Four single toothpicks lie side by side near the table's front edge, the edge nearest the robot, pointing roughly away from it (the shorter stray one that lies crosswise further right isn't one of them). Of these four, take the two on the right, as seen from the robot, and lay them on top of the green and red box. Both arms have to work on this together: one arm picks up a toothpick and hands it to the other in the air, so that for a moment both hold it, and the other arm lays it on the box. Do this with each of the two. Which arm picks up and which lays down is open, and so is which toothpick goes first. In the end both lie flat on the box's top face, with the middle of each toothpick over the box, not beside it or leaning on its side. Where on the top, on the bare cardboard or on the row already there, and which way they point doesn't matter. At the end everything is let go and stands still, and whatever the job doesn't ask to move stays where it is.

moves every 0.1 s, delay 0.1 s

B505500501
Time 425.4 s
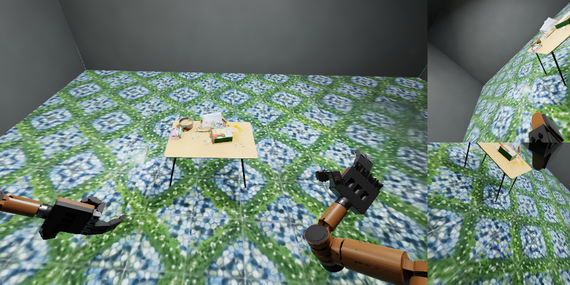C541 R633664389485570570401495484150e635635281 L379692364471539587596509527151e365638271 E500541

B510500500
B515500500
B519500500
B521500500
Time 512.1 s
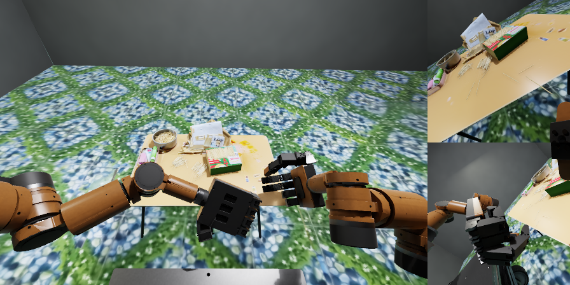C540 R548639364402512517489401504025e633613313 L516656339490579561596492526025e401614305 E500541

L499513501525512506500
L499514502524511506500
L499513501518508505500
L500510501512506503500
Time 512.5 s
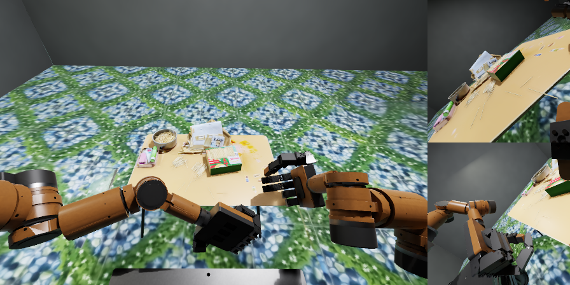C540 R548639364402512517489401504025e633613313 L516661341499545589600497503025e399614306 E500541

L500508501508504502500
L499507501506502502500
L499504500503501501500
hold
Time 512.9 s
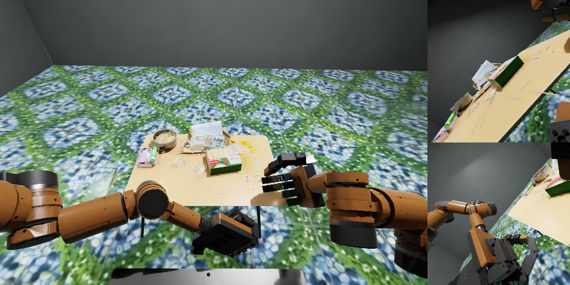C540 R548639364402512517489401504025e633613313 L516665341502534594600500498025e399615305 E500541

hold
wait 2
L501499505
L501499509
L500499511
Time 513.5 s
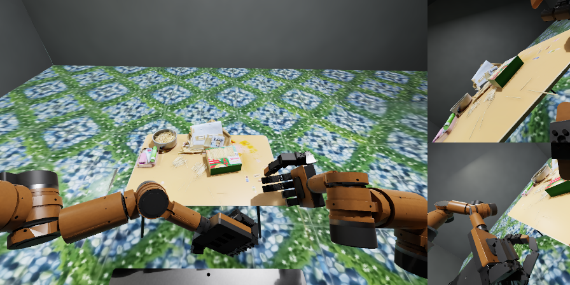C540 R548639364402512517489401504025e633613313 L516665342503534594600500497025e399615305 E500541

L498499512
L497499510
L498500508
L499500504
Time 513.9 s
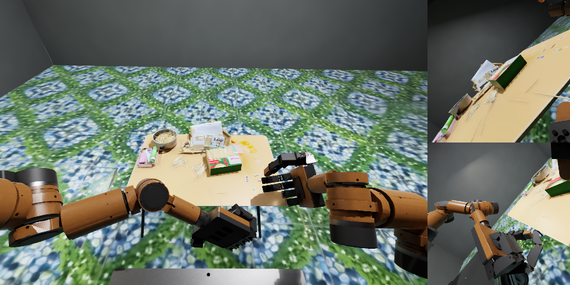C540 R548639364402512517489401504025e633613313 L515665347503534594600500497025e399614306 E500541

hold
hold
hold
L500499503
L500499505
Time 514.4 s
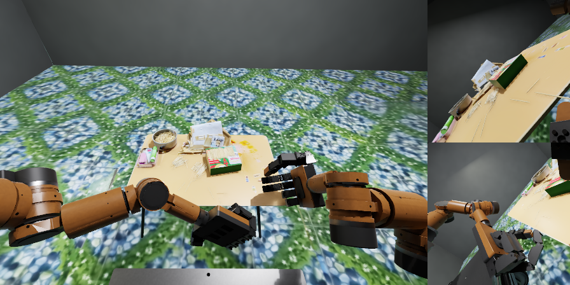C540 R548639364402512517489401504025e633613313 L515665347503534594600500497025e399614307 E500541

L500500503500500500492
L500500501500500500492
hold
hold
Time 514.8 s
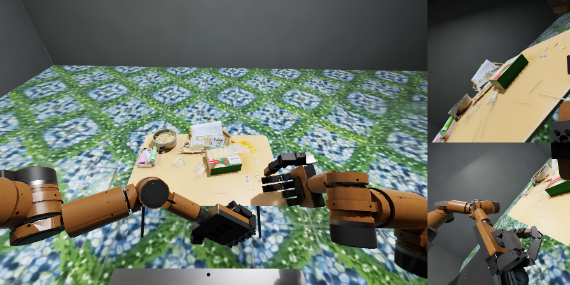C540 R548639364402512517489401504025e633613313 L515665349503534594600500497016e399613307 E500541

hold
L500499500500500500493
L500499500500500500493
hold
hold
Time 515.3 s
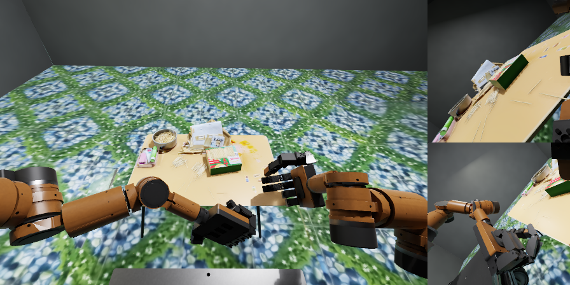C540 R548639364402512517489401504025e633613313 L515664349503534594600500497008e399613307 E500541

hold
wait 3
L500498500
L500496500
L500495500
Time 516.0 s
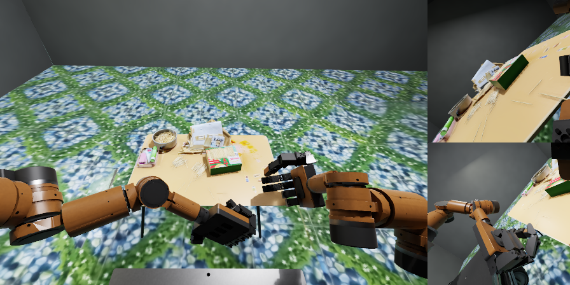C540 R548639364402512517489401504025e633613313 L515664349503534594600500497007e399613307 E500541

L500494500
L500496500
hold
hold
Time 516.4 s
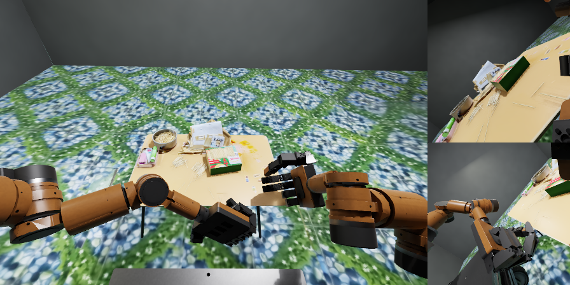C540 R548639364402512517489401504025e633613313 L515662349503534594600500497007e399613308 E500541

hold
L500494500502503502500
R500499500500501499500 L499489500505505505500
R499499500 L498485501506507507500
R497500500 L498484501507508507500
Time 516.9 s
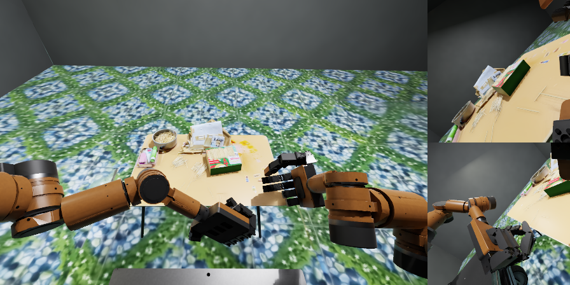C540 R548639365402513518488401504025e632613313 L515660348505531595600504494007e399611310 E500541

R497500500500501499500e490507493 L497483502508509508500
R497499500e486508492 L497482501508509509500
R495500499500502500500 L497482502508509509500
R495500499 L496483502508511510500
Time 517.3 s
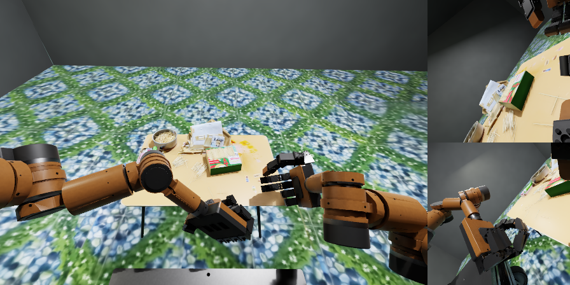C540 R547638365403513519487401504025e629615312 L513653349516521597596520480007e402602317 E500541

R493500499500502499500 L494485503511514513500
R492500500 L494485504514517516500
R491499500500501499500 L492485506517519518500
R491499500500502499500e482503495 L491485507518521520500
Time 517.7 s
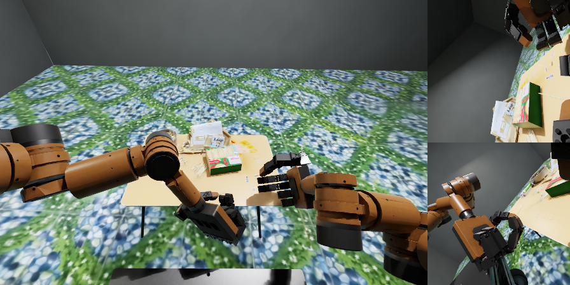C540 R544639364403514521487401504025e624616311 L510647350535509593582545465007e407592322 E500541

R489499499500502499500e479503494 L490487508518522521500
R487500498500502499500 L490487509518522521500e517482498
R484500499500503498500 L490490510518521521500e516488495
R480500499500503498500 L491493509517521520500
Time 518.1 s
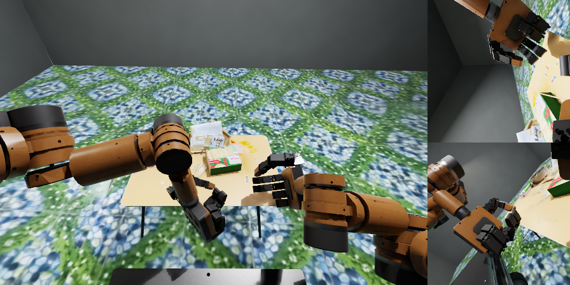C540 R539639364404515524485401505025e617616310 L505642353563501577548578460007e414581323 E500541

R477499499500502499500 L492494508515518517500
R476499499500502499500 L493496508513514514500
R476499499500503498500 L494497508511513513500e505504495
R476499499500503498500 L494497508510512512500e504509494
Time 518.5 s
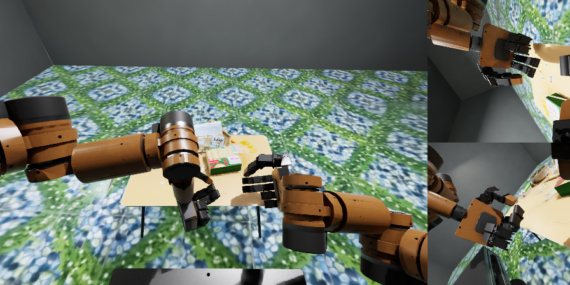C540 R529639364405517527484402506025e606613310 L501640357581505559516594470007e418576322 E500541

R479499498e480485507 L495500505509511510500
R482498498501502499500e484485508 L496499506509511510500
R486498500 L496498507508510510500
R487498499 L497498506508509509500e502507496
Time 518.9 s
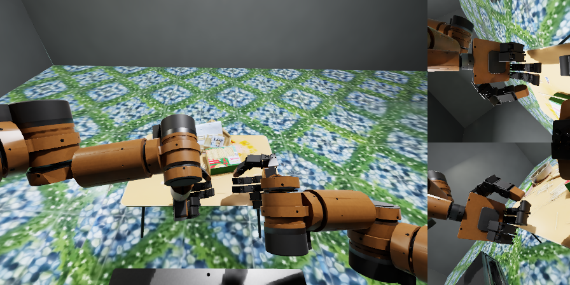C540 R521639364407518530483402506025e598609312 L499640360588512545496598482007e419577321 E500541

R489498500 L498498505507508508500e500513495
R490498500e492489506 L498500503506507507500
R492499499e494489507 L499500502503504504500
R494498500
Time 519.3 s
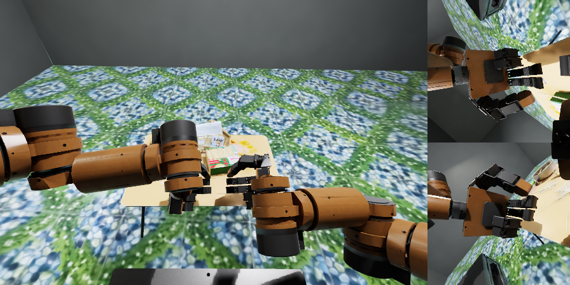C540 R516639363407518530483402506025e594606313 L498639362591519536483598493007e420579319 E500541

R497498500 Le499510497
Le499510497
L500501499
L500499500
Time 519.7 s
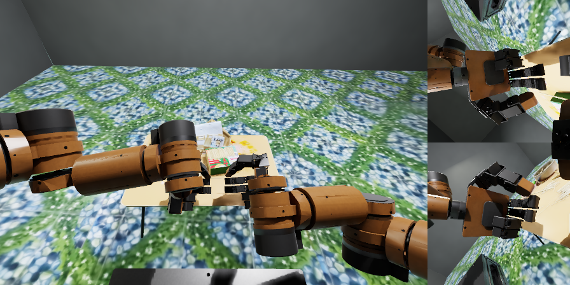C540 R515639364407518530482402505025e593605313 L498639362591519536482598493007e420581319 E500541

hold
hold
hold
hold
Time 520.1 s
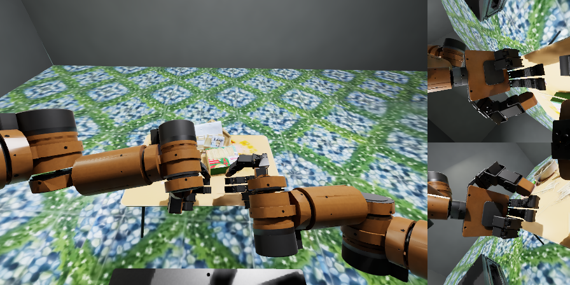C540 R515639364407519531482402505025e593604313 L498639362591519536482598493007e420581319 E500541

hold
hold
R495500498
R490500497
R487500497
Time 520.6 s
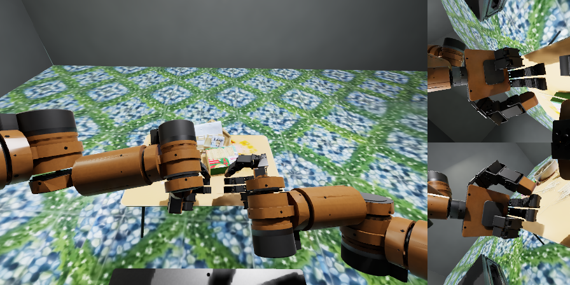C540 R514639363407519531482402505025e592604313 L498639362591519536482598493007e420581319 E500541

R486499498
R489499499e492489504
R493499499e496490506
R497499501
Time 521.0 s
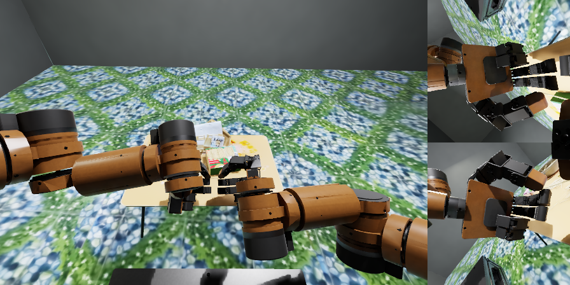C540 R509639362407519531482402506025e588601313 L498639362591519536482598493007e420581319 E500541

hold
hold
hold
hold
R500500501
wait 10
R500499500500500500491
R500499500500500500491
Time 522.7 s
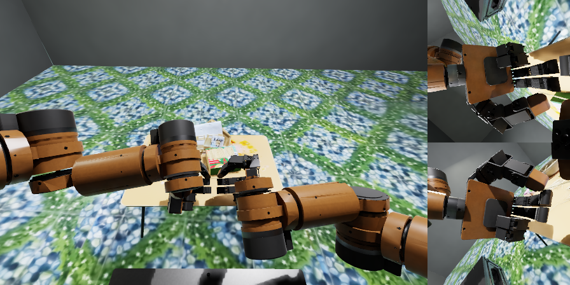C540 R508639362407519531482402505025e588600313 L498639362591519536482598493007e420581319 E500541

hold
hold
hold
R500500500500500500493
R500500500500500500493
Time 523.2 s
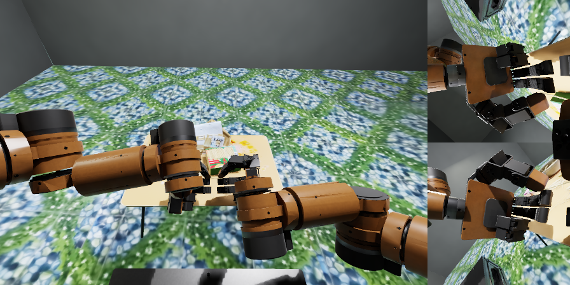C540 R508639362407519531482402505012e588600313 L498639362591519536482598493007e420581319 E500541

hold
hold
hold
hold
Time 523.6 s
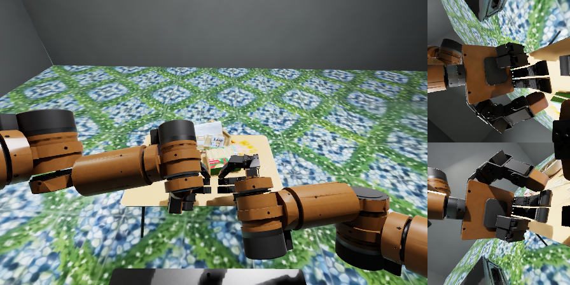C540 R508639362407519531482402505008e588600313 L498639362591519536482598493007e420581319 E500541

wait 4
L500500500500500500512
L500500500500500500512
hold
hold
hold
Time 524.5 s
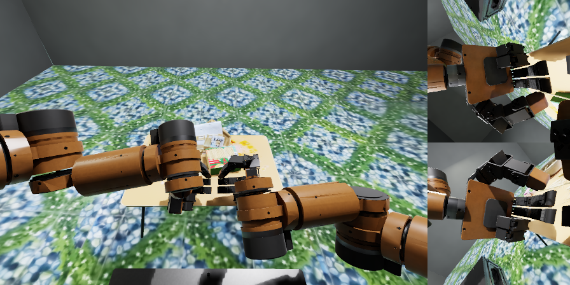C540 R508639362407519531482402505008e588600313 L498639362591519536482598493019e419581319 E500541

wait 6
R504500501500499499500 L496500501500500500507
R507500501 L492500501500500500507
R508499501501498498500 L490500501
R508499500501497498500 L490500501e490514501
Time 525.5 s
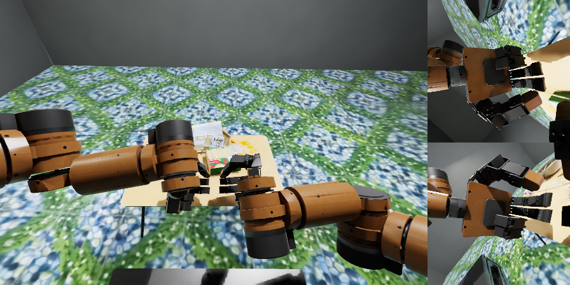C540 R510639363407519530481402505008e589600314 L496639362591519536482598493026e418582320 E500541

R508499501502493494500 L489500501500499499500e489517500
R507500502504488490500 L489501500498498498500
R506497506507483487500 L490501494494494494500
R506496508508479483500 L490501489490490490500
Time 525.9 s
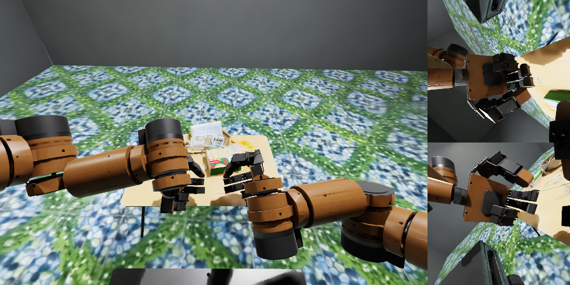C540 R513639363406530516469405496008e593599318 L492639362591517538486598490025e413587321 E500541

R506495512509477481500 L491502483488489489500
R506494515510476481500 L492502479487488488500
R505493518510476481500e514491511 L495503477484485486500
R504493519510476480500e513494508 L497504478482482483500
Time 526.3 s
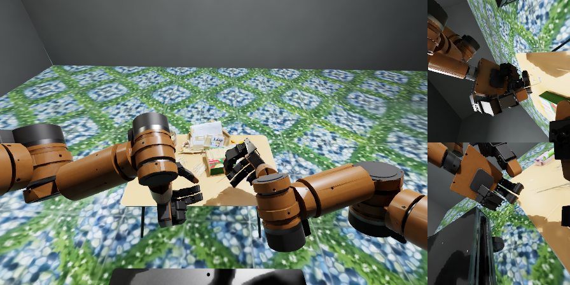C540 R515637368418556489449420468008e599592326 L488640354585509552507595471025e408594320 E500541

R503494519509476480500 L499509476480480480500
R502493521510474480500 L500514474477479479500
R501493522511474480500e512491508 L500517475477478479500
R501495522510474479500e510497504 L501519477477478478500
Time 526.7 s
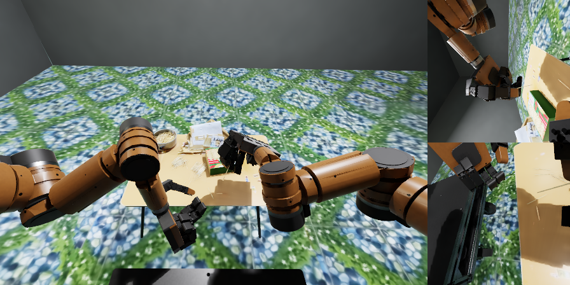C540 R516635375444578473446440440008e604587330 L488643345570505572541578454025e404604314 E500541

R497499521509474479500 L501517480477479478500
R494499523511473478500 L501514485477478479500e478529472
R491501525511473478500e497502498 L502508492481481482500e482520479
R487504526510473479500 L502503498484485486500
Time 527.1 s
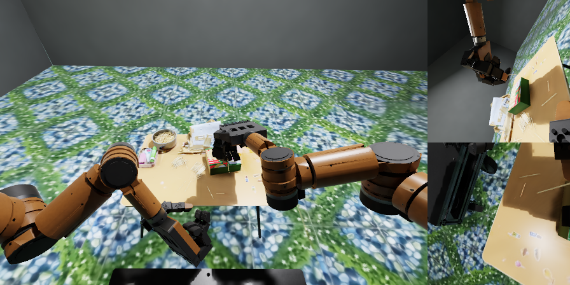C540 R514635384487595472462469413008e607584332 L489649337544514589579541454025e396619302 E500541

R486507524509474480500 L504501503486487488500
R487507523510475480500 L506501505488489489500
R489508517509475480500 L505501504489490490500
R491509513508476481500 L504500504490490491500
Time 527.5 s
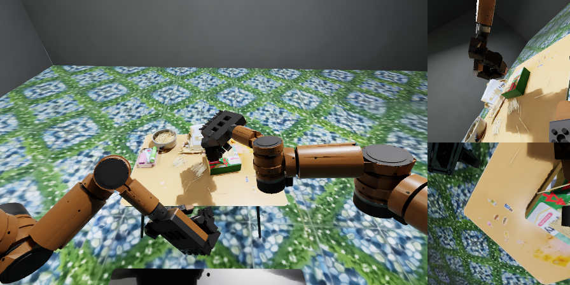C540 R509637394527596491496492400008e603585331 L491650337530525592593515465025e393624294 E500541

R494508509505484488500 L502503503493493494500e492504495
R497508507503492494500 L500505502496496496500e490502500
R499508505502495495500e494508493 L499506502498497498500
R500508504502495496500e494510493 L500507500498498498500
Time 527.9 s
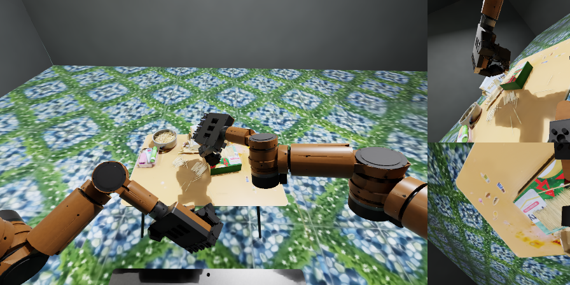C540 R506641400548587510522500402008e598586329 L492651339523533592597502475025e391626291 E500541

R498509500501496498500 L500504500
R500508501501497497500
R499504501500498498500
hold
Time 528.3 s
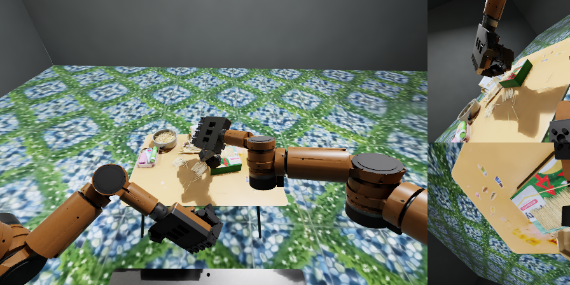C540 R506645400551585514527500404008e596588327 L492652339522534592597500477025e390627290 E500541

hold
hold
hold
R500503500
R500506500
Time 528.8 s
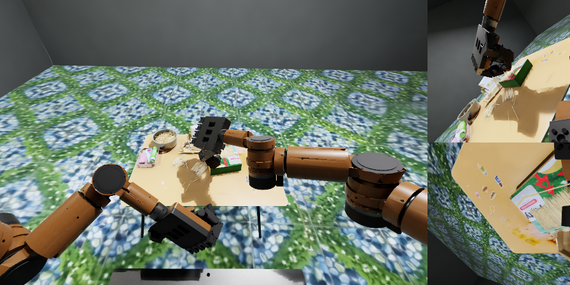C540 R506645400551585514527500404008e596588327 L492652339522534592597500477025e390627290 E500541

R500505499
R500503500
R500501500500500500517
R500500500500500500517
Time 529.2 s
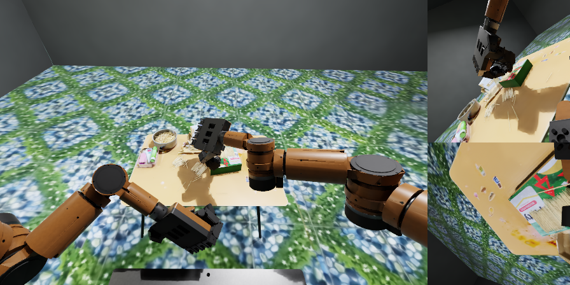C540 R506647400551585514527500404014e596589326 L492652339522534592597500477025e390627290 E500541

R500500500500500500505
hold
hold
hold
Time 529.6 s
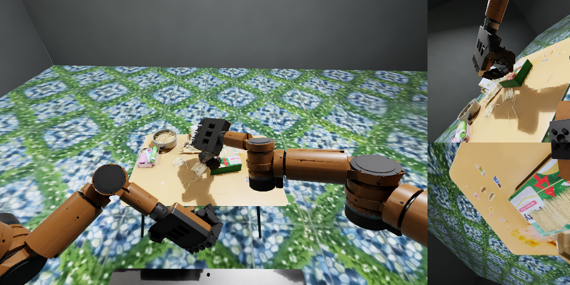C540 R506647400551585515527500404025e596589326 L492652339522534592597500477025e390627290 E500541

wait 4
R501496500500501501500 L500500500500500500508
R501492500499503502500 L500500500500500500508
R500490500498504503500
R499488500498504504500
R501489500496508507500
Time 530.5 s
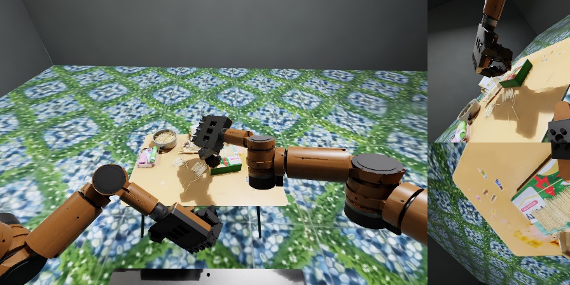C540 R506644400549586511524499403025e596588327 L492652339522534592597500477033e390627290 E500541

R502490500495511509500e500509495
R506490495492517514500e504516494 L503498500495494497500e498501497
R509491489488523520500 L505497501490488493500e499504490
R515490484488525520500 L507498501488485491500
